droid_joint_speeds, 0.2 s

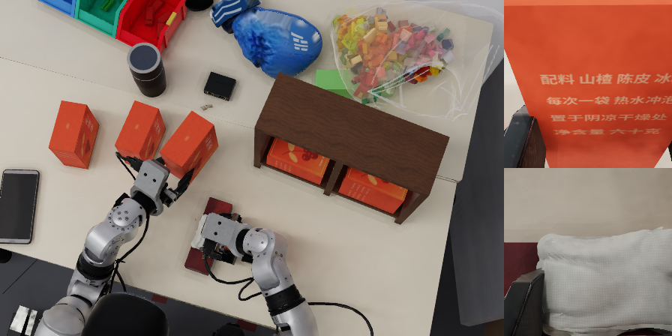R joints -44 -40 32 -6 14 35 61, 279 -17 47, 6 75 -66, 100 -3 5, 57. L joints -36 10 0 -30 -21 74 4, 376 71 122, 89 -29 -34, -30 -95 2, 49. Camera 42 -174 1392, 28 8 -96, 30 -95 0

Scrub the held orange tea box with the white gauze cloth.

[0.13, -0.30, -0.27, -0.36, 0.10, 0.01, 0.04, 0.80, -0.14, 0.44, 0.24, -0.01, -0.35, 0.21, -0.58, 0.92]
